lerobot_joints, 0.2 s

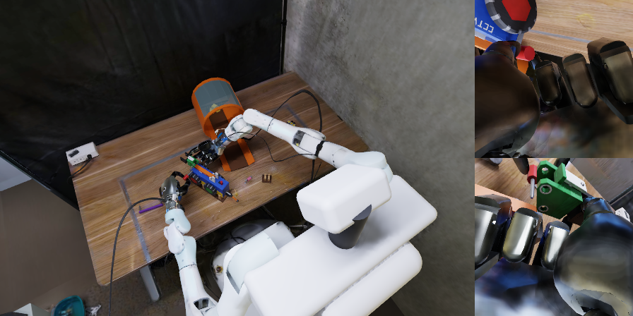R joints -2 -11 -47 -53 90 -60 -17, 610 161 163, 27 96 1, -1 0 100, 20, tips 36 -142 242, 38 -171 241, 32 -137 143, 51 -142 133, 63 -143 118. L joints 76 33 -1 -113 21 4 -8, 538 220 128, 38 -67 -64, 89 46 3, 14, tips -38 153 232, -39 176 232, -17 148 143, 1 156 132, 19 160 122. Camera -127 333 1249, 48 -28 -83, -50 -86 0
{"right_j1.pos": -2.2, "right_j2.pos": -10.7, "right_j3.pos": -47.4, "right_j4.pos": -53.2, "right_j5.pos": 89.8, "right_j6.pos": -60.4, "right_j7.pos": -17.1, "right_grip.pos": 21, "right_thumb_x.pos": 36.4, "right_thumb_y.pos": -141.8, "right_thumb_z.pos": 241.7, "right_index_x.pos": 37.8, "right_index_y.pos": -171.2, "right_index_z.pos": 241.2, "right_middle_x.pos": 31.6, "right_middle_y.pos": -137.0, "right_middle_z.pos": 143.4, "right_ring_x.pos": 50.8, "right_ring_y.pos": -142.0, "right_ring_z.pos": 132.8, "right_little_x.pos": 62.5, "right_little_y.pos": -143.5, "right_little_z.pos": 118.2, "left_j1.pos": 75.7, "left_j2.pos": 32.6, "left_j3.pos": -0.8, "left_j4.pos": -112.6, "left_j5.pos": 21.1, "left_j6.pos": 4.2, "left_j7.pos": -8.2, "left_grip.pos": 15, "left_thumb_x.pos": -38.4, "left_thumb_y.pos": 153.4, "left_thumb_z.pos": 231.8, "left_index_x.pos": -39.0, "left_index_y.pos": 175.7, "left_index_z.pos": 231.7, "left_middle_x.pos": -17.1, "left_middle_y.pos": 148.2, "left_middle_z.pos": 143.2, "left_ring_x.pos": 0.6, "left_ring_y.pos": 156.0, "left_ring_z.pos": 132.3, "left_little_x.pos": 18.9, "left_little_y.pos": 160.3, "left_little_z.pos": 121.9}

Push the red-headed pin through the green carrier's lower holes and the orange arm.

{"right_j1.pos": -1.5, "right_j2.pos": -11.6, "right_j3.pos": -49.2, "right_j4.pos": -53.2, "right_j5.pos": 90.9, "right_j6.pos": -59.7, "right_j7.pos": -16.9, "right_grip.pos": 0, "right_thumb_x.pos": 36.4, "right_thumb_y.pos": -141.8, "right_thumb_z.pos": 241.7, "right_index_x.pos": 37.9, "right_index_y.pos": -171.0, "right_index_z.pos": 241.1, "right_middle_x.pos": 31.6, "right_middle_y.pos": -137.1, "right_middle_z.pos": 143.3, "right_ring_x.pos": 50.8, "right_ring_y.pos": -142.0, "right_ring_z.pos": 132.8, "right_little_x.pos": 62.5, "right_little_y.pos": -143.5, "right_little_z.pos": 118.2, "left_j1.pos": 75.7, "left_j2.pos": 32.6, "left_j3.pos": -0.8, "left_j4.pos": -112.6, "left_j5.pos": 21.1, "left_j6.pos": 4.2, "left_j7.pos": -8.2, "left_grip.pos": 0, "left_thumb_x.pos": -38.4, "left_thumb_y.pos": 153.4, "left_thumb_z.pos": 231.8, "left_index_x.pos": -39.0, "left_index_y.pos": 175.7, "left_index_z.pos": 231.7, "left_middle_x.pos": -17.1, "left_middle_y.pos": 148.2, "left_middle_z.pos": 143.2, "left_ring_x.pos": 0.6, "left_ring_y.pos": 156.0, "left_ring_z.pos": 132.3, "left_little_x.pos": 18.9, "left_little_y.pos": 160.4, "left_little_z.pos": 121.8}
